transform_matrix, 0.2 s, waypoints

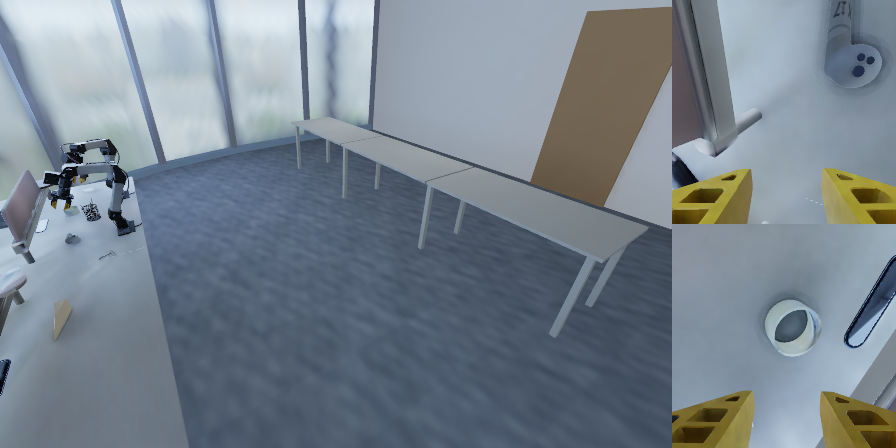R 201 -135 234, 32 15 -93, 82 44 36, 33. L 260 344 250, 47 0 -88, -88 0 -47, 33. Camera -226 2663 1129, -47 -73 -51, -84 54 0
right matrix: -0.468 0.823 0.323 0.201 0.884 0.442 0.154 -0.135 -0.016 0.357 -0.934 0.234; gripper: 0.033
left matrix: -0.001 -0.880 0.475 0.260 -1.000 0.003 0.004 0.344 -0.005 -0.475 -0.880 0.250; gripper: 0.033

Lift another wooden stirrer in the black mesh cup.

right matrix: -0.388 0.845 0.367 0.209 0.921 0.364 0.137 -0.173 -0.018 0.391 -0.920 0.239
left matrix: 0.000 -0.880 0.475 0.260 -1.000 0.003 0.005 0.344 -0.005 -0.475 -0.880 0.250
